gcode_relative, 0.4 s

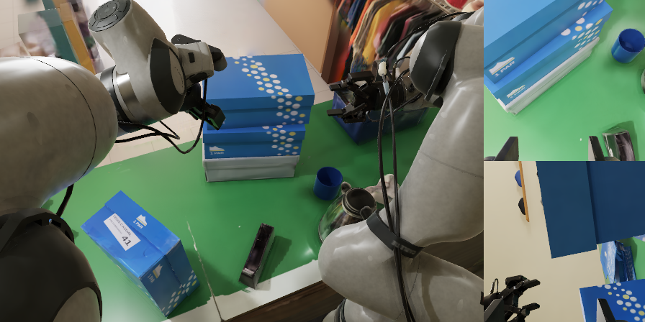R 488 -427 359, 30 95 -5, -16 0 -99, 74. L 478 -92 423, 18 -41 -90, -86 -51 6, 58. Camera -97 58 1003, 58 -24 -78, -38 -93 0

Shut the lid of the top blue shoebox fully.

T1 G91 G1 X0.4 Y-0.5 Z0.4 A0.0 B0.0 C0.0 S74.0
T2 G91 G1 X-0.3 Y0.2 Z-0.3 A0.0 B0.0 C0.0 S57.9
